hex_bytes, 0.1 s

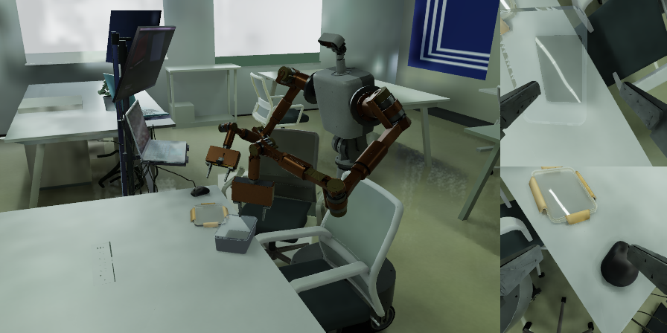R -164 799 2035, -28 74 -62, -95 -11 30, 84. L 7 772 1563, -4 99 13, 97 7 -23, 84. Camera 896, 0 34 94, 100 0 0

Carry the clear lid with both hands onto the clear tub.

8277FD8268237FE7DC0338087FC7B680080080000B
